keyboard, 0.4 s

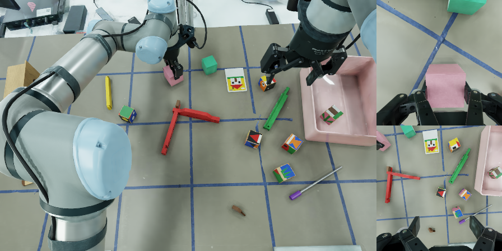R 208 451 308, -3 100 -1, 100 3 -5, 87. L -91 749 570, 1 100 0, 52 0 -85, 58. Camera 801, -4 91 41, 100 4 0

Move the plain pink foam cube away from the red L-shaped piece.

L> r1 x41
